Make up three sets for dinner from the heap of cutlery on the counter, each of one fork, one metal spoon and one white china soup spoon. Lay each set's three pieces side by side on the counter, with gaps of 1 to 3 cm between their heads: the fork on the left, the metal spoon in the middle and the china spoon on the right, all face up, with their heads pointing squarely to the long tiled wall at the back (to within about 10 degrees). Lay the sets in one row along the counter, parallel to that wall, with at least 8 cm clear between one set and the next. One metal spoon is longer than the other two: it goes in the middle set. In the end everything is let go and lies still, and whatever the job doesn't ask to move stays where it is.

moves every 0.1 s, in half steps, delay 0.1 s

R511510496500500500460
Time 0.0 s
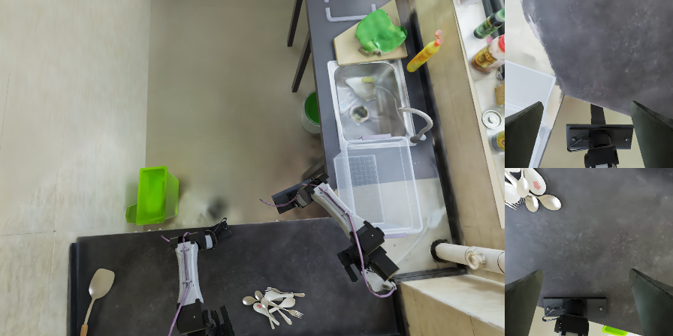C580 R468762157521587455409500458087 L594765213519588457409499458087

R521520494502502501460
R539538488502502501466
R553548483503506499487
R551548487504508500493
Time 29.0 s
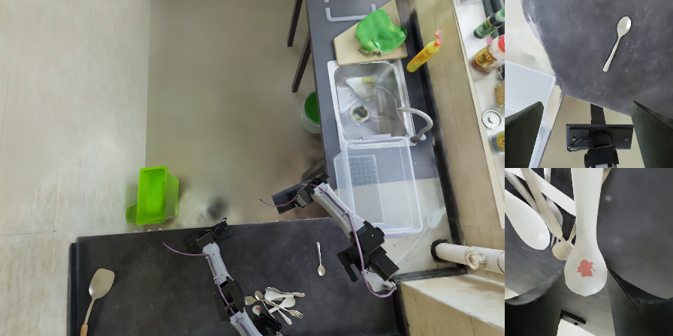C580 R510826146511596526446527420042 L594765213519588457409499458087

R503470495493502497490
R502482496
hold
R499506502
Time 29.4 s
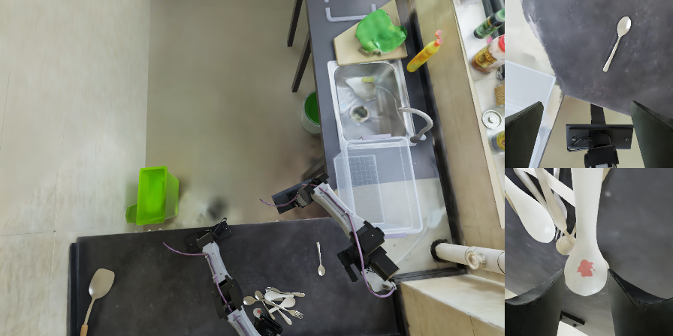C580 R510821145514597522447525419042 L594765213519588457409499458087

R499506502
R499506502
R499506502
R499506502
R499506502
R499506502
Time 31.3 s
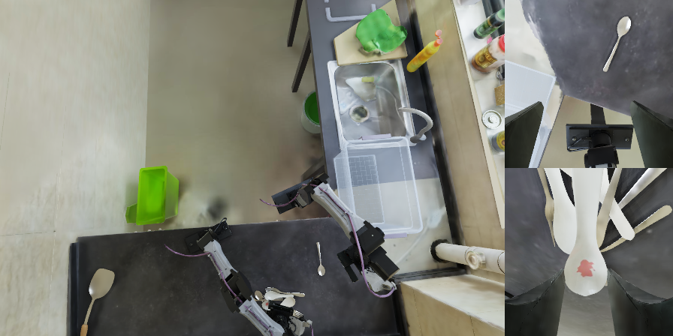C580 R521822154505598520483521404042 L594765213519588457409499458087

R537506534492442498490
R538504532491442496490
R541502531491442496490
R541498531491442496490
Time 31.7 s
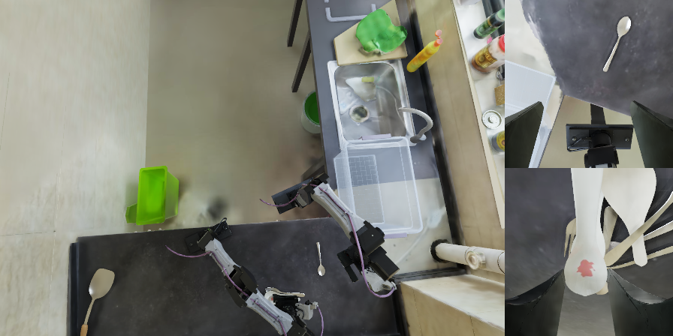C580 R528823160500598518510518402042 L594765213519588457409499458087

R543496530490442493490
R543496530491442491490
R543496530491442491490
R541494531493442492490
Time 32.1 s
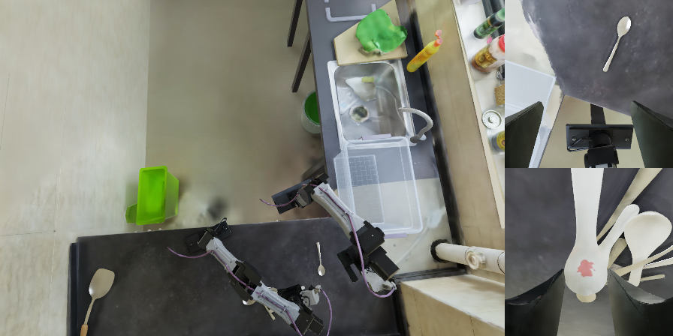C580 R534824165497599515536515408042 L594765213519588457409499458087

R542494532493440492490
R545494531491440491490
R545494531492440489490
R544494533494442490490
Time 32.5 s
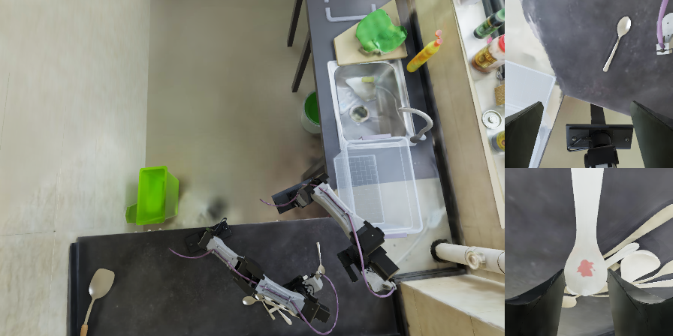C580 R541825170497599512560512420042 L594765213519588457409499458087

R544492533494442490490
R546492533494442490490
R548492534494440490490
R549492532494440488490
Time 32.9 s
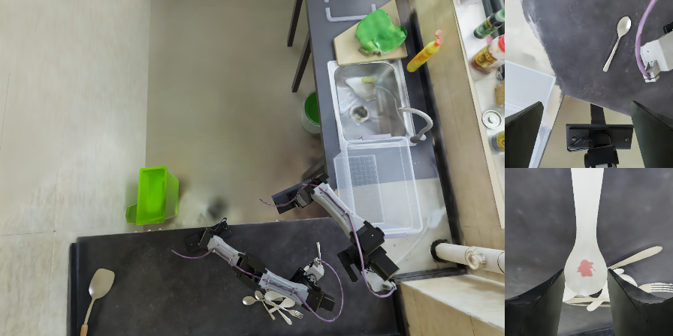C580 R547825176497599510579509439042 L594765213519588457409499458087

R551494532494440488490
R551494532496440489490
R553494532496440489490
R558496532497440488490
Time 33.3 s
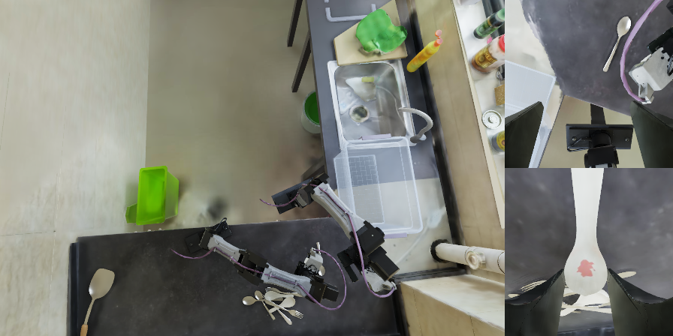C580 R554825181499600508594504465042 L594765213519588457409499458087

R556502536499440488490
R554510535500442491490
R555516538500442491490
R547534532503452495490
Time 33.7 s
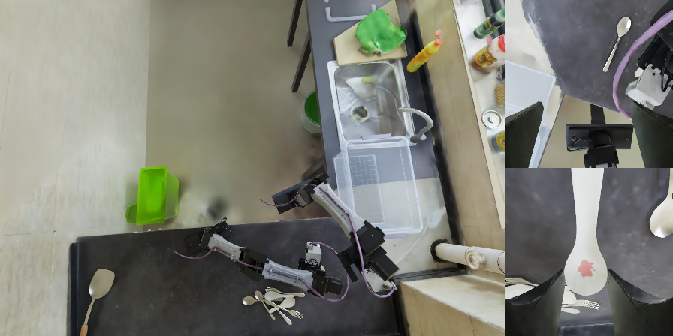C580 R560822185502600507599499487042 L594765213519588457409499458087

R538548527503462499490
R530550521504472500490
R523546518504480500490
R518540518504486500490
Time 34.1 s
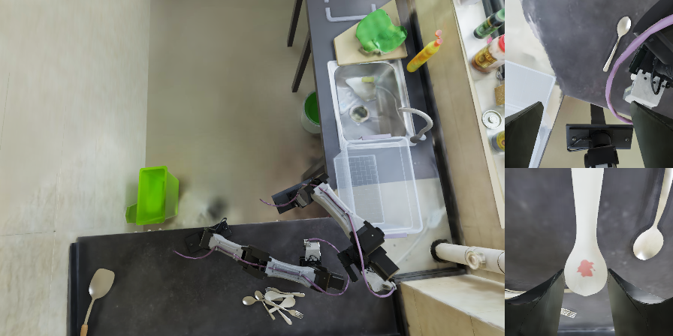C580 R564826187502600507600498503042 L594765213519588457409499458087

R512542517505488503490
R507548519506490505490
R506552521505492507490
R504552520505492507490
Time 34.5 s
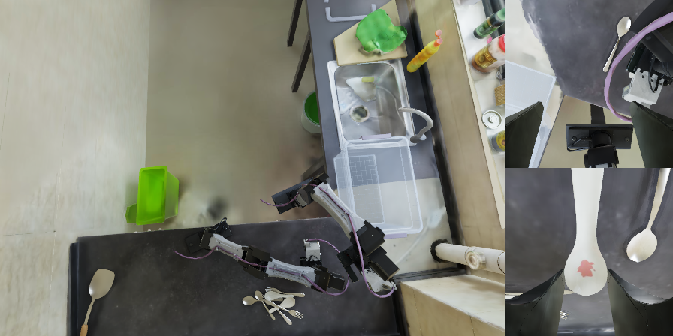C580 R565827187503600507600496505042 L594765213519588457409499458087

R502550519505492507490
R502546519506492505490
R499542520506492505490
R499540520505494507490
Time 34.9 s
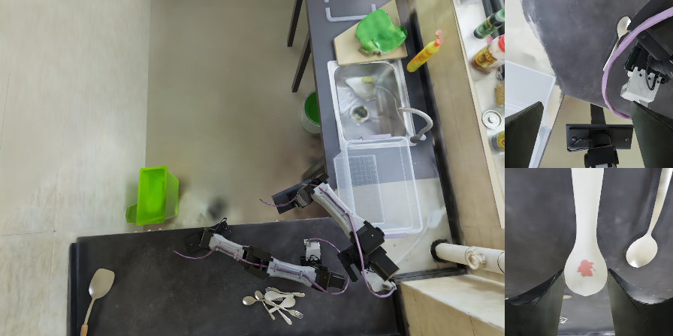C580 R566829187503600507600496506042 L594765213519588457409499458087

R499536520506494505490
R500534518506494505490
R500534518506492505490
R500530518505494504490
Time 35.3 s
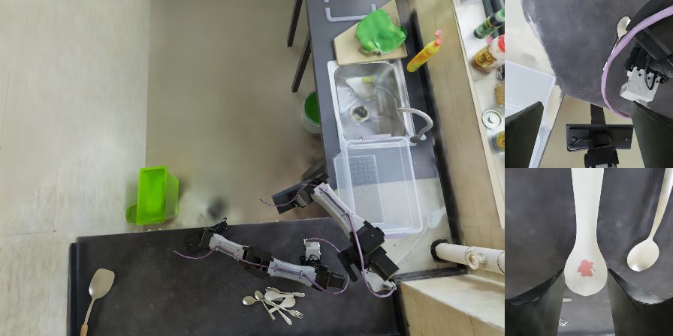C580 R566831188502600508600497506042 L594765213519588457409499458087

R498522513503496504490
R499510506502498501514
R500502500502500501513
R499502502502500501512
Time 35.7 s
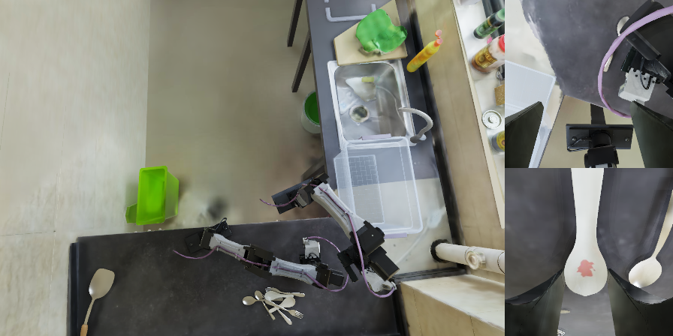C580 R566834189501600509600499508048 L594765213519588457409499458087

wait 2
R501496498
R501496498
R504496497
R504496497
R504496497
R504496497
R504496497
R504496497
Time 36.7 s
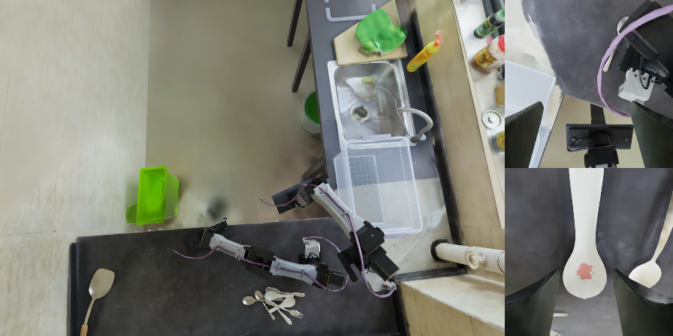C580 R566834190501599510600499508054 L594765213519588457409499458087

hold
hold
hold
hold
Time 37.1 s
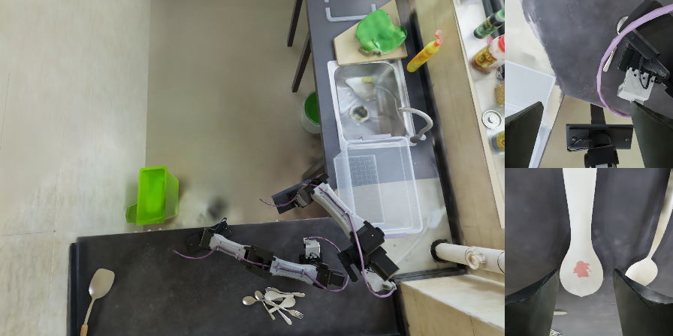C580 R566834189501600510600498508054 L594765213519588457409499458087

R496492498
R496484498499500497500
R496464498496500494500
R496444500496500489500
R492420498495500487500
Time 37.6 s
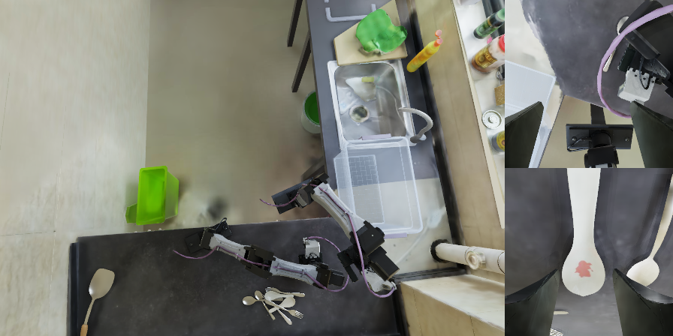C580 R566833190501599510600499508054 L594765213519588457409499458087

R492400498494500484500
R490394497494504484500
R489400495496506485500
R491420482498518486479
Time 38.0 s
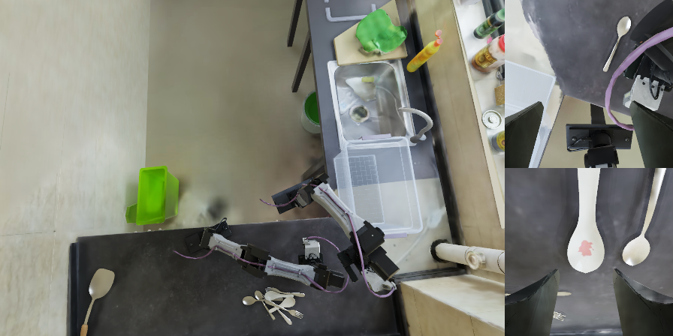C580 R565824190504600509600495509054 L594765213519588457409499458087

R491432473500530487479
R488444465503544490488
R482452456506554492500
R481460451506558492500
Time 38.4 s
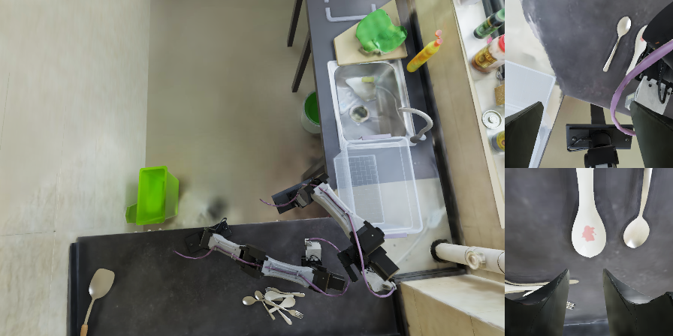C580 R564818187508599508600492494033 L594765213519588457409499458087

R480474455509560495500
R480480459511560496500
R482488460511560496500
R479500461514560498500
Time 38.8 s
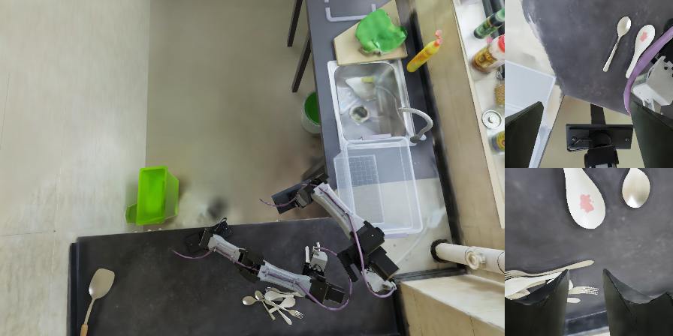C580 R561814180513599508594490467033 L594765213519588457409499458087

R477506460513560500500
R478504458514560498500
R480500459512560497500
R482498460513560495500
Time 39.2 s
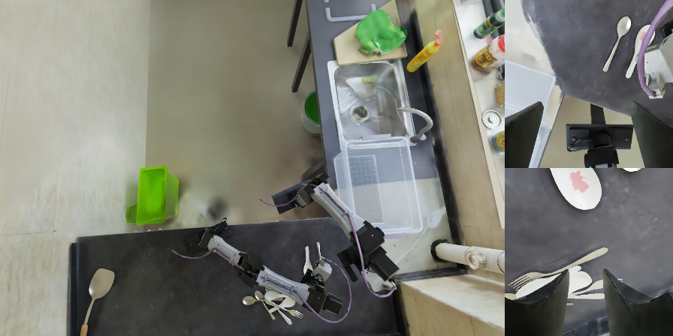C580 R558815174515598509583492445033 L594765213519588457409499458087

R481498462513560495500
R483498461513560495500
R487498458512560493500
R487500458511560492500
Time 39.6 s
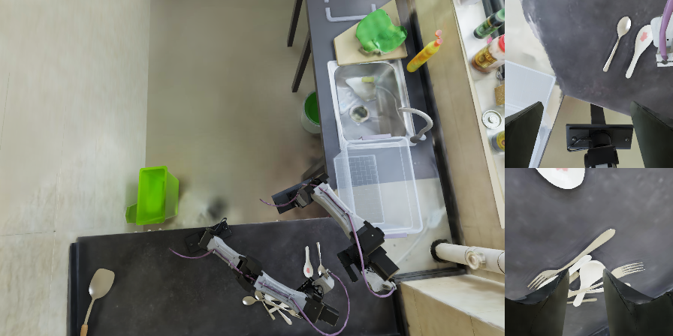C580 R555815168518598510565495424033 L594765213519588457409499458087

R487500458509560491500
R482500460511560492500
R475502464512560493500
R475498464512560493500
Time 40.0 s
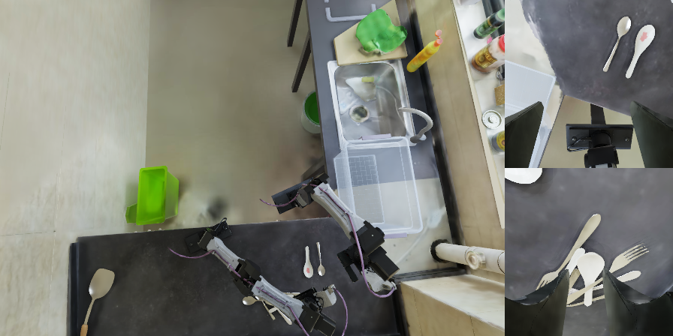C580 R554816161525597506542495409033 L594765213519588457409499458087

R475492464511560492500
R478486463508560488500
R477484465508560488500
R473476465506560487500
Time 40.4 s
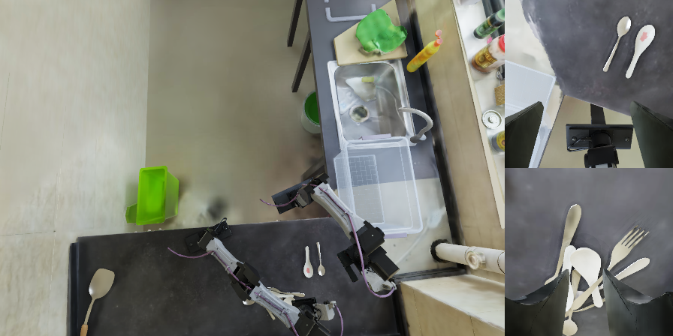C580 R551819154528596503516498401033 L594765213519588457409499458087

R476464462503560486500
R476460462503558486500
R475460464500554487500
R477464469498546490500
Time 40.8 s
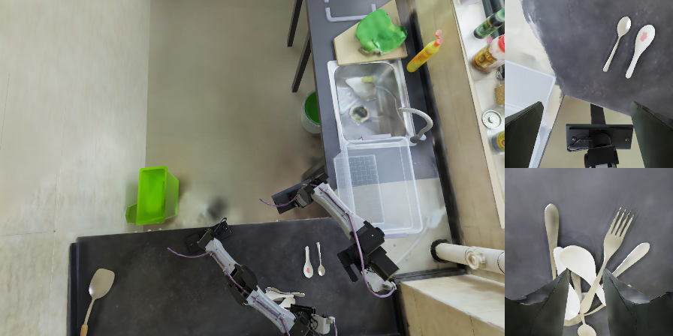C580 R549820149532595498489502401033 L594765213519588457409499458087

R477466473497540492500
R481466475495536491500
R481466475495534493500
R480464473495534493500
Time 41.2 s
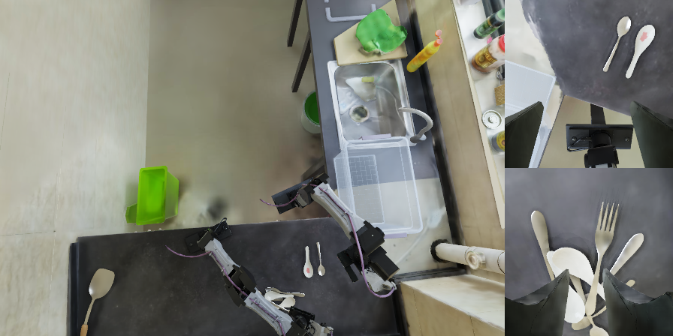C580 R548820146533594494473503404033 L594765213519588457409499458087

R483462476493526492500
R483464476493524492500
R480464477492524494500
R481464480492520494500
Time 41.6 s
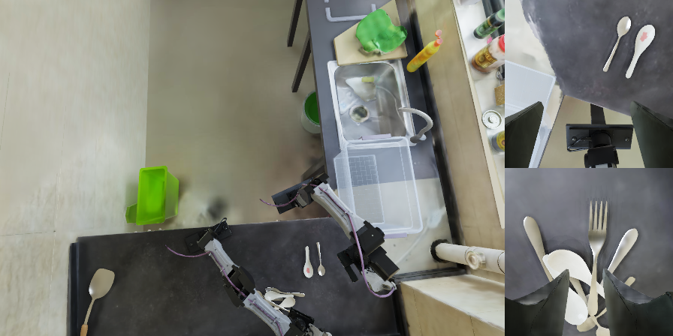C580 R547820144534594491463504407033 L594765213519588457409499458087

R484462483494516495500
R485462486494512495500
R486462487492510494500
R486462487491510496500
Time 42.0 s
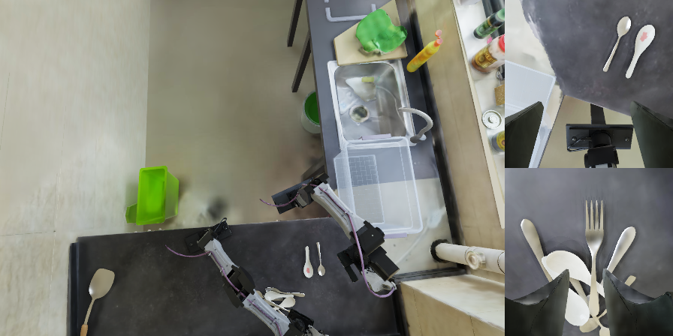C580 R546821143534594490460505409033 L594765213519588457409499458087

R486462487491508496500
R490466488493508497500
R493480492495504497500
R496496498
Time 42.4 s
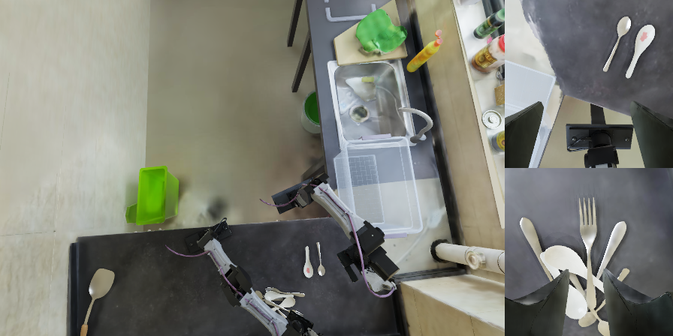C580 R545816142535592485457502410033 L594765213519588457409499458087

R497506501
R499506502
hold
hold
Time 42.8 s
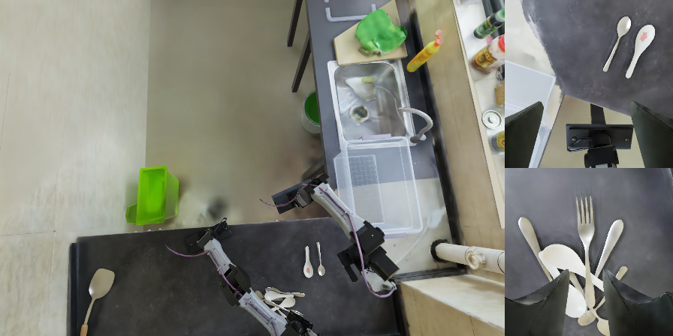C580 R545815142535592485456502410033 L594765213519588457409499458087

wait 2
R502512501503500504500
R502524501505500509500
R504548500510500520500
R508572497513500528500
R511574496511500523500
R508576497508500520500
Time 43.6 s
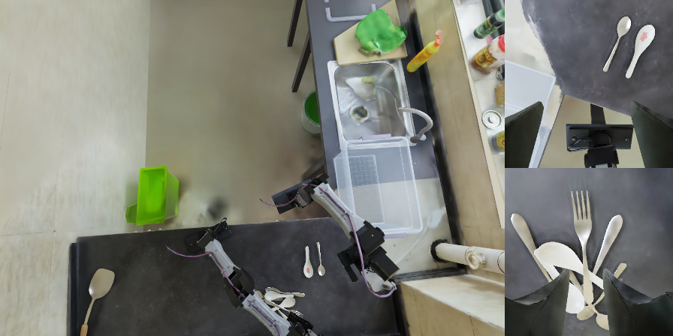C580 R544820141526596489455502411033 L594765213519588457409499458087

R511560501506498516500
R513550502505498513500
R513552511506496512500
R513552515506496510500
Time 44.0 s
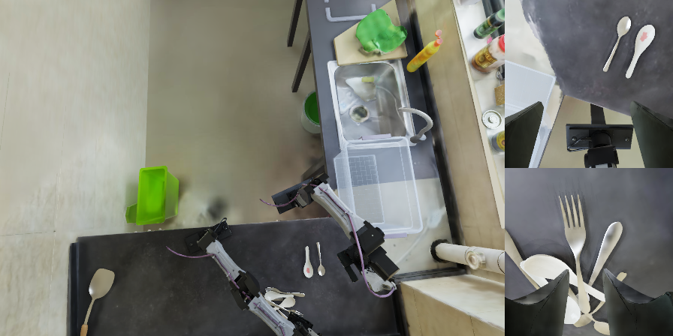C580 R543827140519598491454501411033 L594765213519588457409499458087

R514546518507496508500
R512544517507496508500
R510538516505496507500
R511538514505496507500
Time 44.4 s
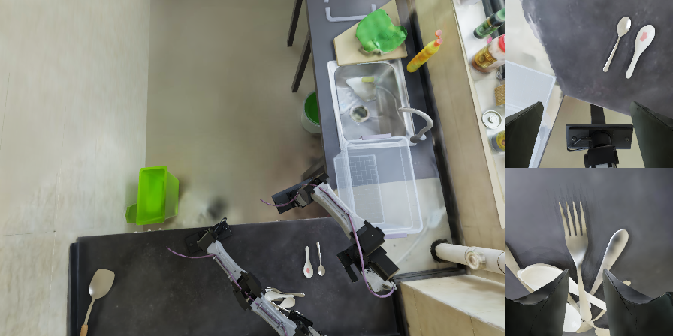C580 R544831140517598493455501411033 L594765213519588457409499458087

R511538514505496507500
R509540513506496505500
R508540515505496507500
R506536514506496505500
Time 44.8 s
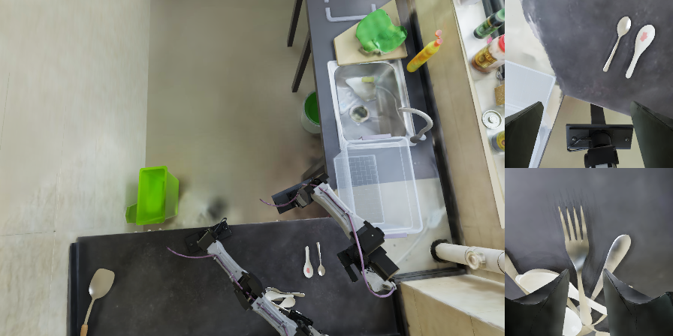C580 R544832140516599494455502411033 L594765213519588457409499458087

R506536514505496504500
R506532514505496504500
R506530516506496505500
R506524516505496504500
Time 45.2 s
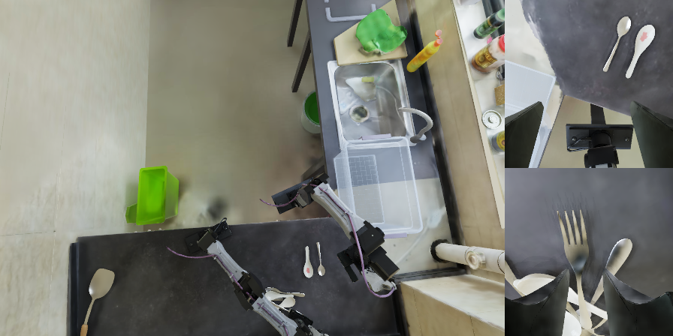C580 R544834140515599494455502411033 L594765213519588457409499458087

R506524514505496504500
R506524514505498504500
R506520512
R502510505
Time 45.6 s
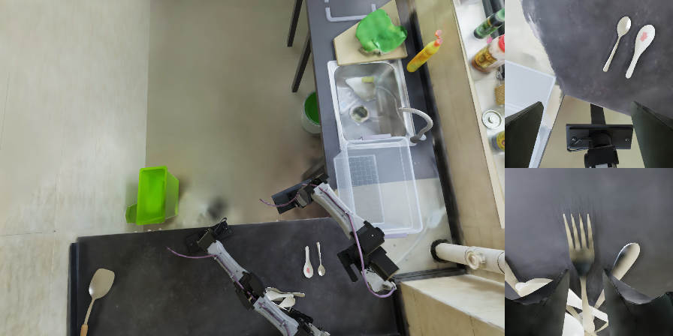C580 R544836142514599496456502410033 L594765213519588457409499458087

R503500499500500500467
R501500498500500500467
R500500500500500500482
R500500500500500500482
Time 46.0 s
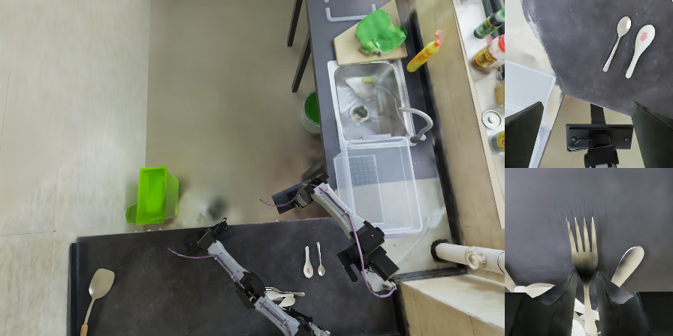C580 R545837142513599496456502410019 L594765213519588457409499458087

R500500500500500500482
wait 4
R499494493497502496490
R497488488495502496490
R497474488495502493490
R497458488493502492490
R497434488490502488490
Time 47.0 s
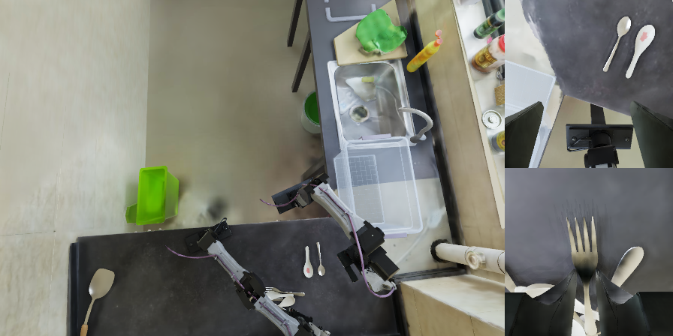C580 R545837142513599496456502410019 L594765213519588457409499458087

R498410490487502485490
R501400489487502485490
R502398487485502484490
R501420489488502488490
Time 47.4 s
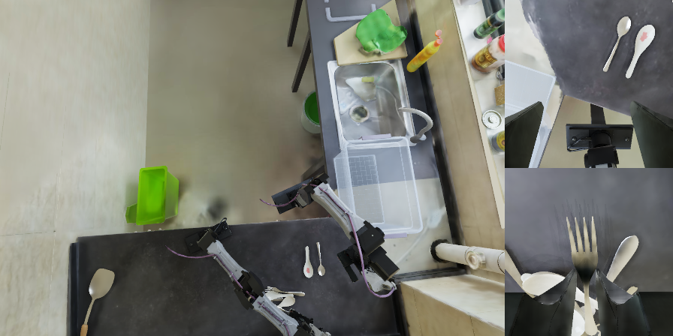C580 R545832142516599493456501410019 L594765213519588457409499458087

R498436490490502488490
R497446492491502491490
R497450492493502492490
R497452492493502492490
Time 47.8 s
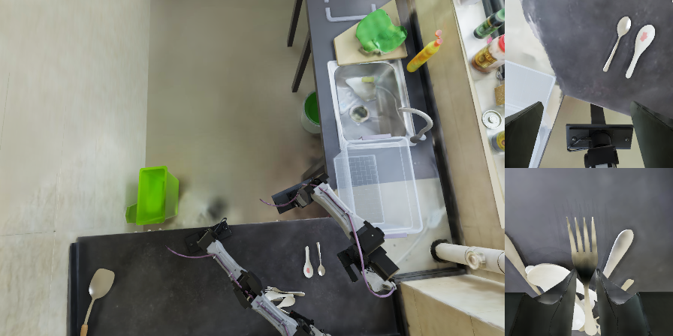C580 R545829141518598492456500410019 L594765213519588457409499458087

R497454492493502492490
R497456492495502493490
R497468492495502496490
R497488492
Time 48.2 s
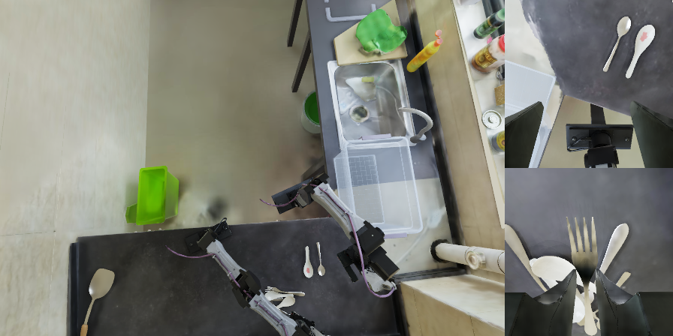C580 R545824141520597489456499410019 L594765213519588457409499458087

R496498494
R498498495
hold
R500504500
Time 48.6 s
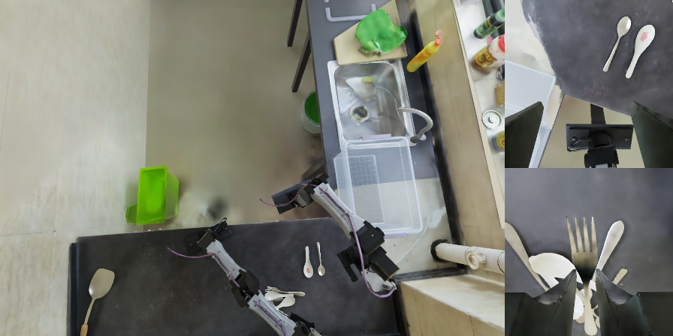C580 R545822140521597488455499411019 L594765213519588457409499458087

R499510502
R499512502
R499510502
R499510502
R499510502
R501510503
R498510513502506501490
R496510522503512499490
R488508548505524498490
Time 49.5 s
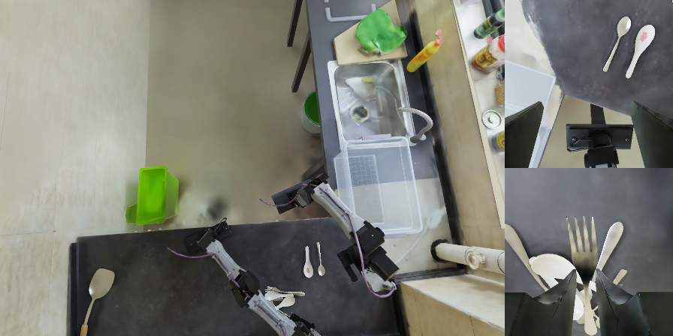C580 R545824141521597489454500411019 L594765213519588457409499458087

R488484565504536495490
R488464576502546492490
R495464584498550490490
R493474592500552491490
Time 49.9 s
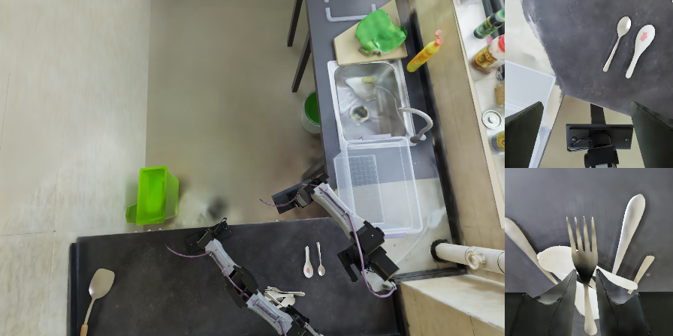C580 R541826151519598489436503423019 L594765213519588457409499458087

R489484592503554493490
R488488590503556493490
R488490585502558492490
R488488585502558492490
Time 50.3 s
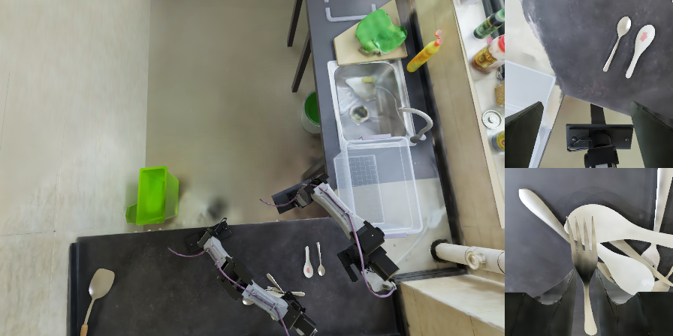C580 R538826163517598487420506440019 L594765213519588457409499458087

R488488585500558491490
R487490582500558491490
R486492584500558491490
R485494582498558490490
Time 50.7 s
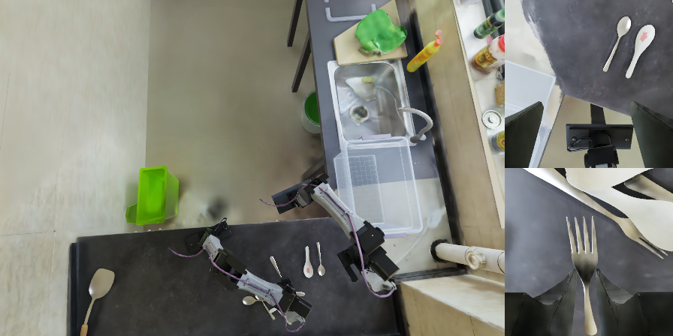C580 R536826177515598484407509464019 L594765213519588457409499458087

R487494574497554492490
R491494551496542494490
R495504538496534494490
R494516530495528496490
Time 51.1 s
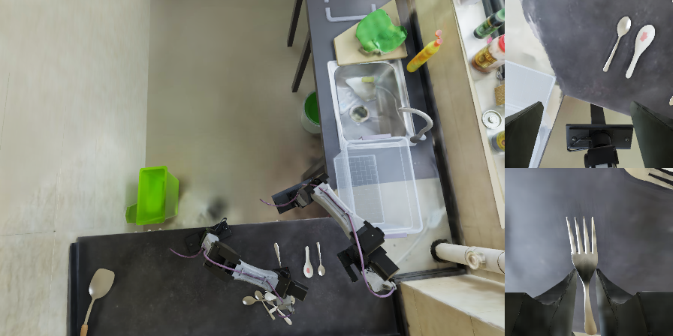C580 R534826188513597482401511487019 L594765213519588457409499458087

R491518527496522498490
R493518519496514500490
R497514510494508499490
R497514505494504499490
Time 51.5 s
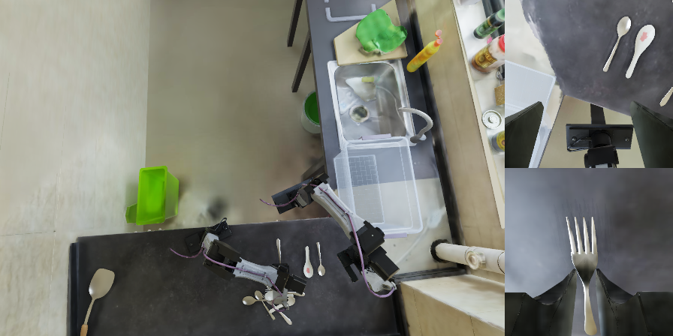C580 R533830191511597481401511498019 L594765213519588457409499458087

R495518506
R494522508
R492518507498498504490
R492520507497498505490
